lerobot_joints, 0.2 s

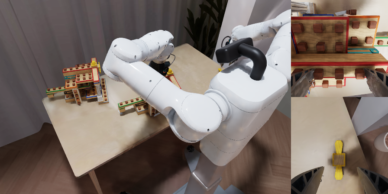R joints 33 -24 -79 -71 131 38 -6, 404 -570 81, 23 -10 -97, -37 -93 0, 54. L joints -21 -70 26 -95 10 -26 -60, 455 0 220, 26 -4 -96, 21 98 2, 78. Camera -238 542 957, 57 -40 -71, -58 -82 0
{"right_j1.pos": 33.4, "right_j2.pos": -24.3, "right_j3.pos": -78.5, "right_j4.pos": -71.3, "right_j5.pos": 130.7, "right_j6.pos": 37.6, "right_j7.pos": -5.7, "right_grip.pos": 62, "left_j1.pos": -21.0, "left_j2.pos": -69.9, "left_j3.pos": 26.0, "left_j4.pos": -95.4, "left_j5.pos": 9.6, "left_j6.pos": -26.4, "left_j7.pos": -60.4, "left_grip.pos": 88}

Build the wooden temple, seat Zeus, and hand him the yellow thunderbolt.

{"right_j1.pos": 33.4, "right_j2.pos": -24.3, "right_j3.pos": -78.5, "right_j4.pos": -71.3, "right_j5.pos": 130.7, "right_j6.pos": 37.6, "right_j7.pos": -5.7, "right_grip.pos": 63, "left_j1.pos": -20.4, "left_j2.pos": -70.1, "left_j3.pos": 26.3, "left_j4.pos": -95.2, "left_j5.pos": 9.1, "left_j6.pos": -26.7, "left_j7.pos": -60.3, "left_grip.pos": 42}
